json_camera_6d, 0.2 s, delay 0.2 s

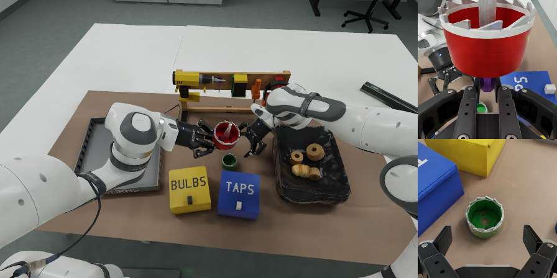R 130 47 927, -62 69 37, -49 -71 51, 87. L 36 17 714, 88 24 40, -5 90 -43, 22. Camera 866, -1 -58 -81
{"right": {"position": [0.130, 0.047, 0.927], "rotation": [-0.616, -0.135, -0.776, -0.488, -0.708, 0.510], "gripper": 0.087}, "left": {"position": [0.036, 0.017, 0.714], "rotation": [0.467, -0.358, -0.809, -0.050, 0.902, -0.428], "gripper": 0.022}}

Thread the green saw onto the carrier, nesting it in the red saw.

{"right": {"position": [0.132, 0.049, 0.925], "rotation": [-0.628, -0.131, -0.767, -0.480, -0.710, 0.515], "gripper": 0.088}, "left": {"position": [0.036, 0.017, 0.714], "rotation": [0.466, -0.358, -0.809, -0.050, 0.903, -0.428], "gripper": 0.000}}
